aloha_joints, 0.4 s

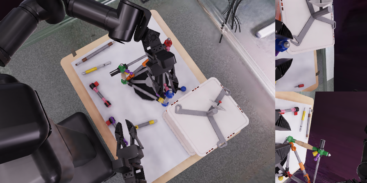R joints -31 -84 78 -129 -24 -23 7, 276 -83 213, 30 92 -25, 92 -21 32, 27. L joints -82 32 -81 -91 50 33 -47, 481 -75 260, -8 -76 -64, -99 10 0, 40. Camera 270 -193 1102, 13 21 -97, 85 -53 0
[-1.431, 0.561, -1.418, -1.593, 0.879, 0.572, -0.816, 0.42, -0.549, -1.472, 1.363, -2.253, -0.413, -0.394, 0.118, 0.29]

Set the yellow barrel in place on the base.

[-1.469, 0.632, -1.404, -1.627, 0.896, 0.580, -0.869, 0.43, -0.549, -1.472, 1.363, -2.254, -0.413, -0.394, 0.118, 0.30]
